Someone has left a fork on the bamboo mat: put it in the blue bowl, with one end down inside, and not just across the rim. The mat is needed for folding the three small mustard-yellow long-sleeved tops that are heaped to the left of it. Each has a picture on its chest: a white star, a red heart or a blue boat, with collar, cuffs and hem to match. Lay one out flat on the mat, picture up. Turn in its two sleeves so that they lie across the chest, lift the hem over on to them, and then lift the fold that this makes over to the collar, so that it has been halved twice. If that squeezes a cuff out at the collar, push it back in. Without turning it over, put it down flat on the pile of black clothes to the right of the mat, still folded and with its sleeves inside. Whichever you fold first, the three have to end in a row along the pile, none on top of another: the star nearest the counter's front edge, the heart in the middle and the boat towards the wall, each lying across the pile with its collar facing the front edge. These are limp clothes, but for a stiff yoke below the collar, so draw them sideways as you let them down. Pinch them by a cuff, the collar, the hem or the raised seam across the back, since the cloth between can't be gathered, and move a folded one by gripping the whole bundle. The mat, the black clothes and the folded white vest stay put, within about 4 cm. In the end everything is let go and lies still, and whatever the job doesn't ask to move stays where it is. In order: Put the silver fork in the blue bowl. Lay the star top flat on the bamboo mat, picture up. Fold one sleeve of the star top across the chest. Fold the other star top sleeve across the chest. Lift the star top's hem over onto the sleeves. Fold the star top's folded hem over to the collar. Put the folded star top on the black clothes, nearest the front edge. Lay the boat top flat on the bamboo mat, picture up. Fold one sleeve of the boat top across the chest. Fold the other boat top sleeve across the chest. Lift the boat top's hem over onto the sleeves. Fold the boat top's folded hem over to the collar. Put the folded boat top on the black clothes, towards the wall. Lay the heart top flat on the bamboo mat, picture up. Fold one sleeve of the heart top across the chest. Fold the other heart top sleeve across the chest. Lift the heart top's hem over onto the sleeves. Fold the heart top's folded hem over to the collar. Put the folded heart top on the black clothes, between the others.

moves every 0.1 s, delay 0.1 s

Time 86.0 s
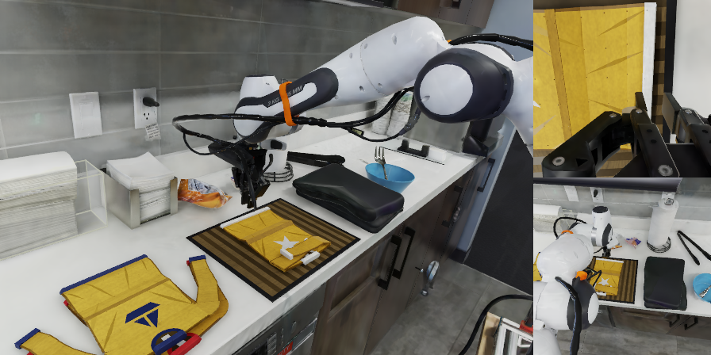C525 R500625475500600499431501573023e581518396

R499525506501496500500
R498523507501497501500
R497520507
R496517506
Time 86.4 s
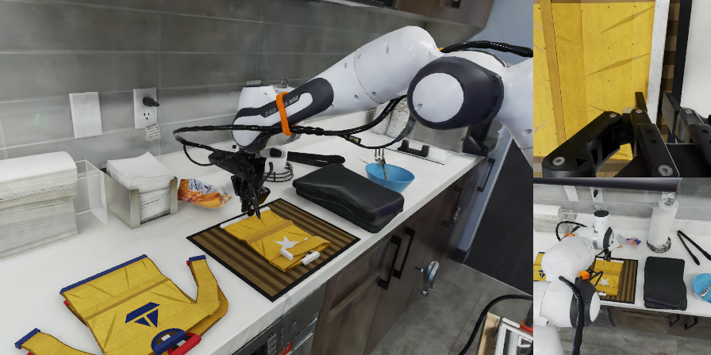C525 R501631475502600498429502570023e579521397

R496515506
R496511505
R496506504
R497506504
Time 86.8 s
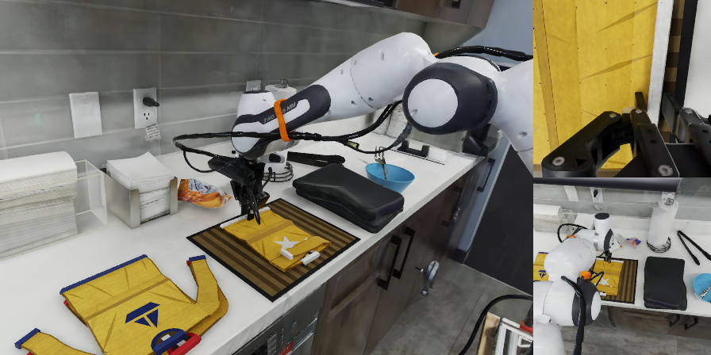C525 R501634476502600498428502570023e578523398

R497506504
R497506504
R497506504
R497506504501500502478
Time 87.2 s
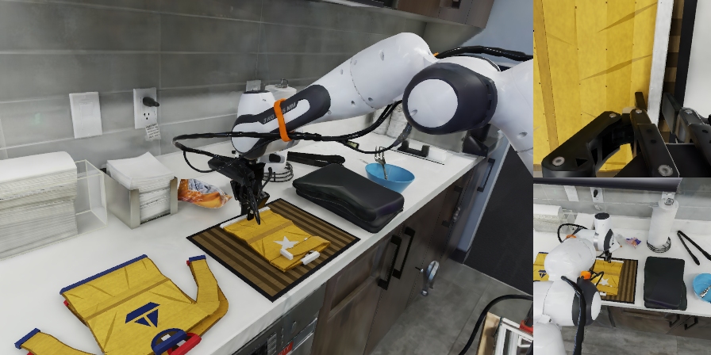C525 R501634476502600499428502570023e578523398

R497506503501500502478
R498506502501500501481
R500508499500500500489
R501508499500500500490
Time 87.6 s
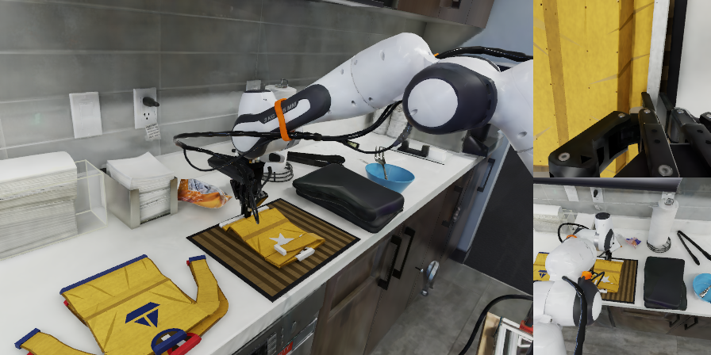C525 R500634477500600500428500570011e579523398

R501508498500500500490
R501508498
R501508498
R501508498
R501508498
R501508498
R501508498
R501508498
R501508498
R501508498
R501508498
R501508498
R501508498
R501508498
R501508498
R501508498
R501508498
R502508498
R504499495
R507491493
R514474486
R521458479
R531445469
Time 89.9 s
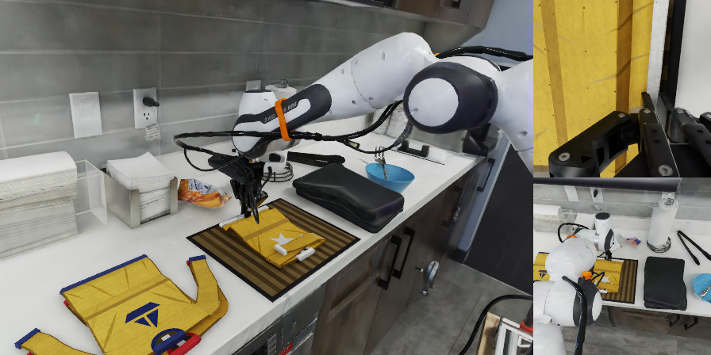C525 R500633477499600500428499570011e580521398

R540436460
R549439450
R555446443
R561461438
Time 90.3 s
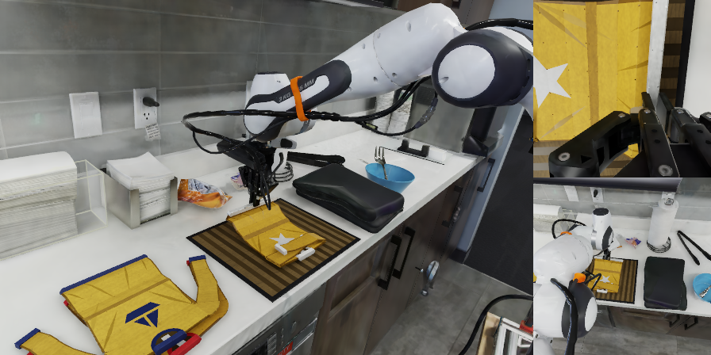C525 R506620471498600499429499570011e586509392

R564474436
R566490436
R566502437
R560510443
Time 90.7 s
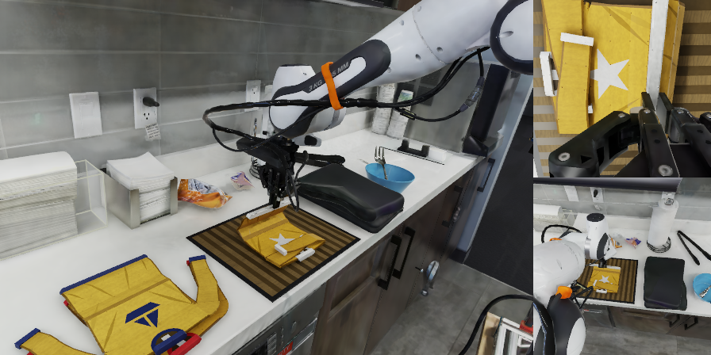C525 R519615458498600498428500570011e596496383

R553515449
R545519457
R539521463
R533520469
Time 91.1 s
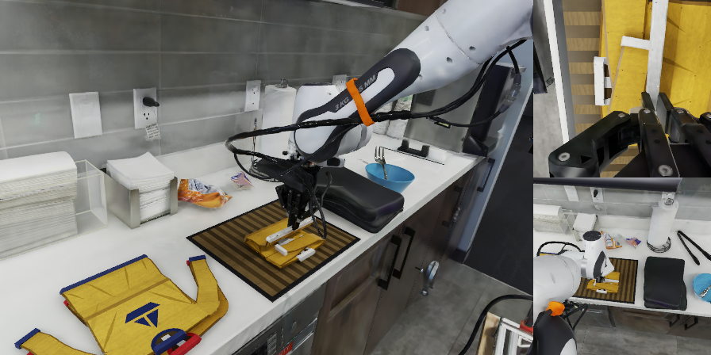C525 R531623446498600498428500569011e602491378

R528517474
R521507480
R517500484
R517500484500501497517
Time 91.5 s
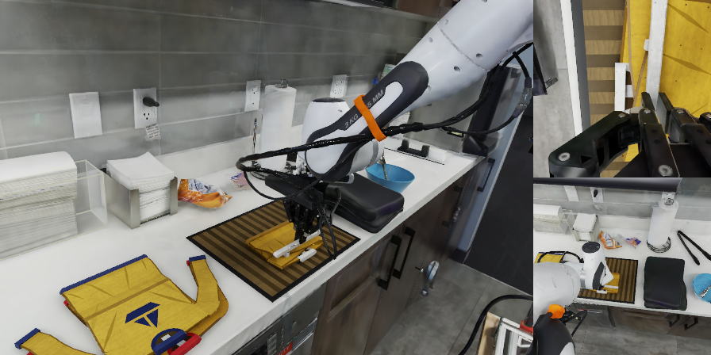C525 R535628442497600500428498569011e603490377

R516501485500501497517
R516501485500501497517
R514499487500501497508
R512498489
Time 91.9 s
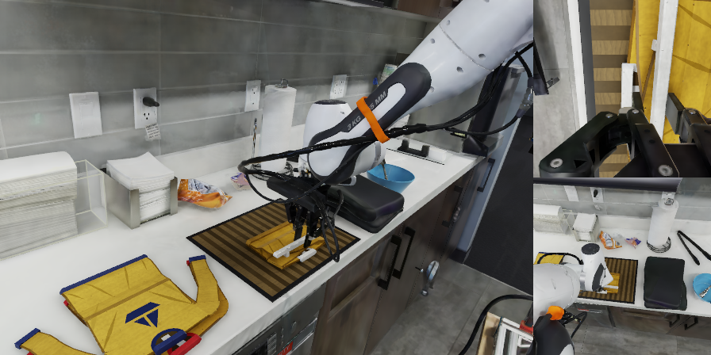C525 R537629441498600500428499569028e604490377

R510498491
R507498494
R503499497
R501499500
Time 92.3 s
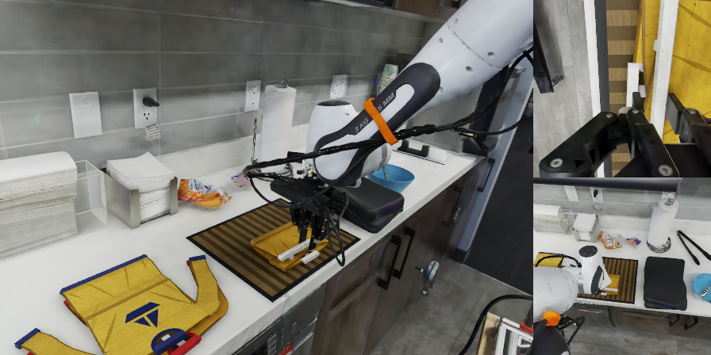C525 R539628438499600500428500570028e606489375

R499499502
R498499502
R498488502
R498477502
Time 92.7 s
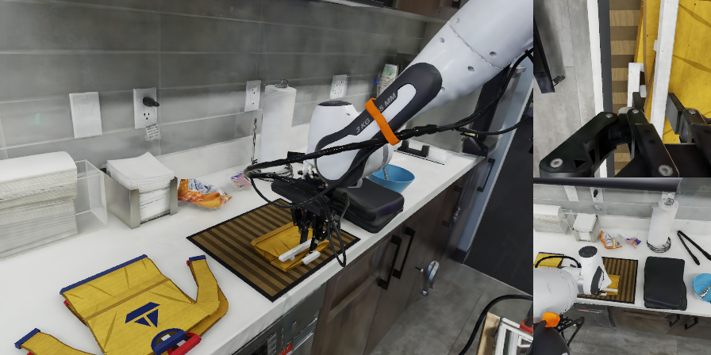C525 R540628438500600500429500570028e606488374

R493469507
R487464513
R474473525
R464484535
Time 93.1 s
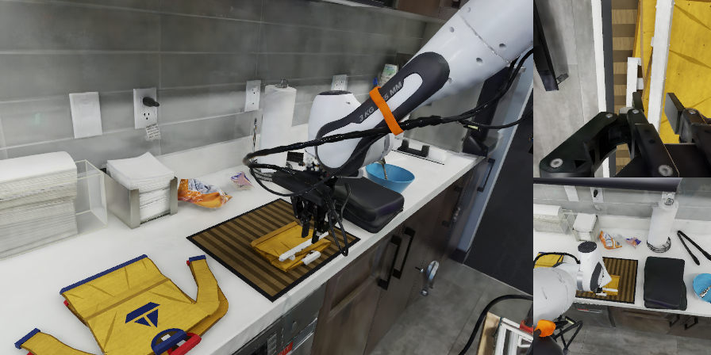C525 R539622439501600499429501570028e608487373

R452496546
R444507554
R447512551
R453515545
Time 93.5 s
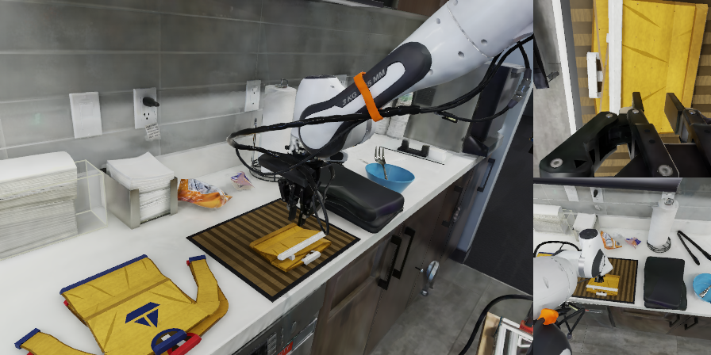C525 R530618448500600501429500570028e604490376

R466513532
R476508521
R483503513
R487500509498500503500
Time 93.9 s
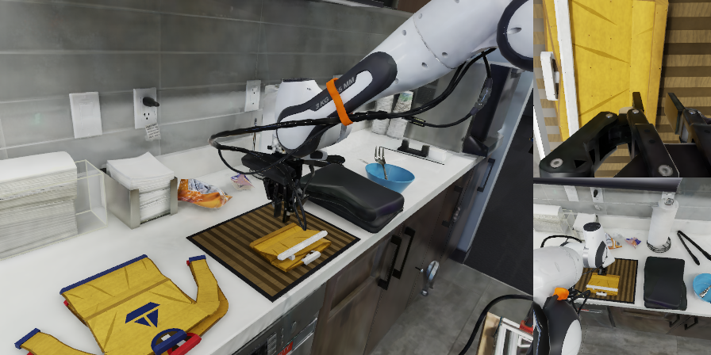C525 R523621456502600501429501570028e596496382

R489499506498500503500
R492499503
R495500501
R498501499
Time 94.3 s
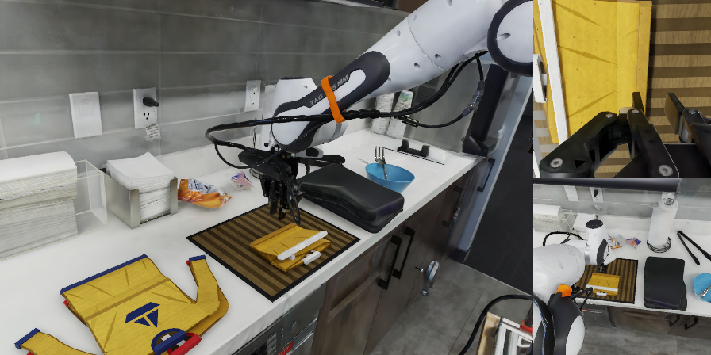C525 R520621458500600500429500571028e594498384

hold
hold
hold
hold
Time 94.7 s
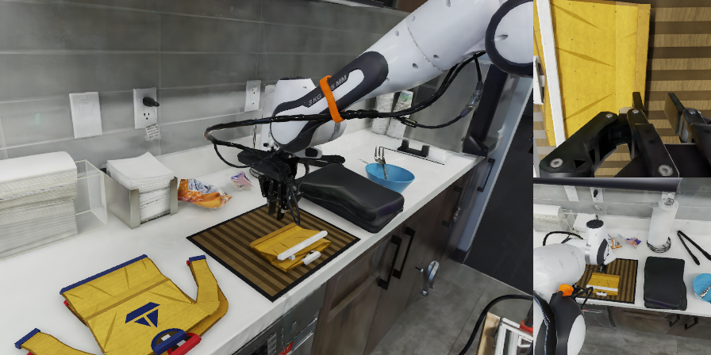C525 R520621458500600499429500570028e594498385

hold
R502508500
R502517500
R502525500
R501531501
R500530501
R499526501
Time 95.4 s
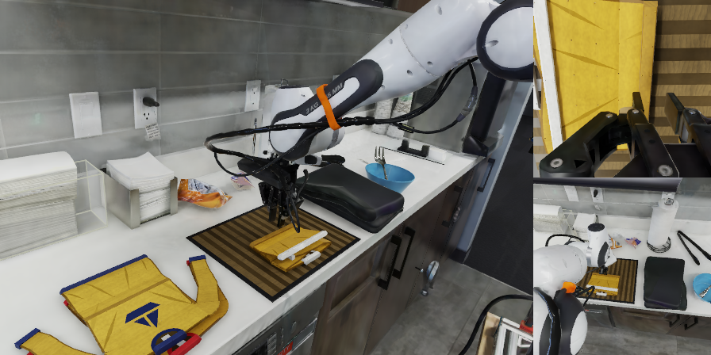C525 R520627457501600498429502570028e592500386

R499521501
R499518501
R499512502
R499507502
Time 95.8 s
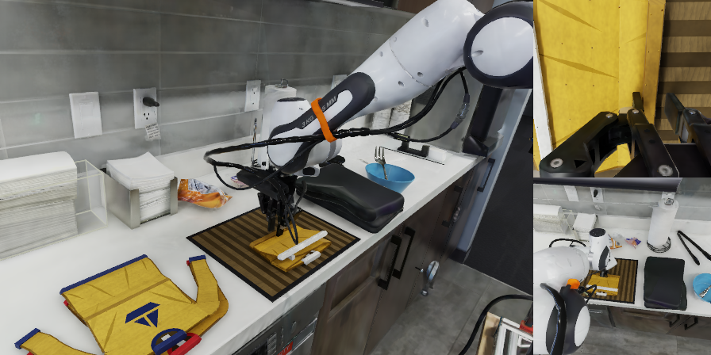C525 R520633457501600498429502570028e590503388

R499505502
R499505502
R499505502
R499505501
R500505500501500500473
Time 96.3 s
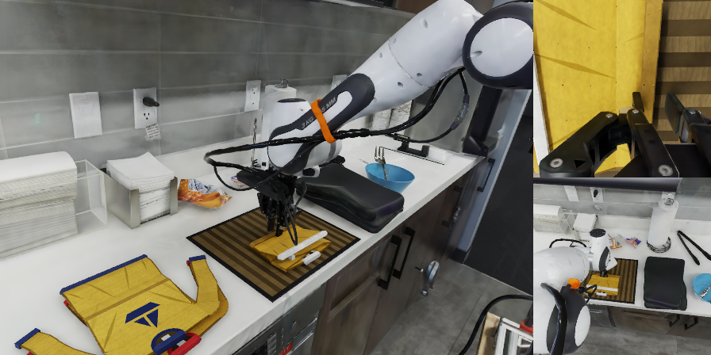C525 R520634458500600499429501570028e590503388

R501505499501500500473
R501505499501500500476
R498506501501500500485
R498506502501500500488
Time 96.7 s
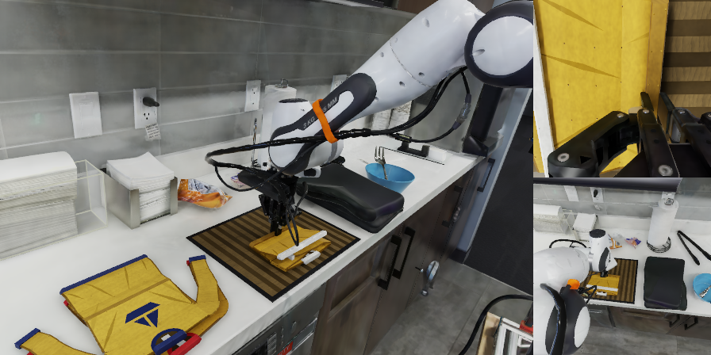C525 R521633457500600498429501570013e591502388

R498506502501500500488
R498506502501500500488
R498506502
R498506502
R498506502
R498506502
R498506502
R498506502
R498506502
R498506502
R498506502
R498506502
R498506502
R498506502
R498506502
R498506502
R498506502
R498506502
R498506502
R499495501
R501484499
R505469495
R509455491
R518447482
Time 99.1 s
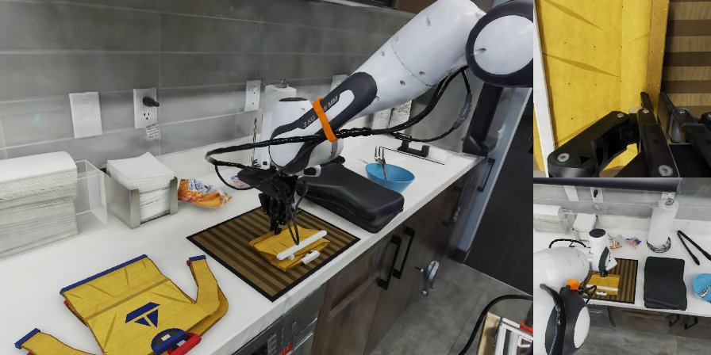C525 R520632458499600499429500570013e592501387

R528444473
R538455464
R545466458
R548485454
